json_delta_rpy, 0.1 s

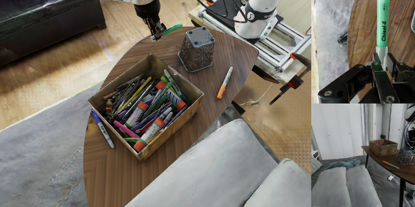R 500 -116 62, -20 4 -98, 16 99 1, 18. Camera 848 274 581, -30 -34 -89, -74 67 -1

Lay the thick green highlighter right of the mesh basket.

{"arm": {"position": {"x": 0.2, "y": 0.2, "z": -5.0}, "grip": 0.00}}
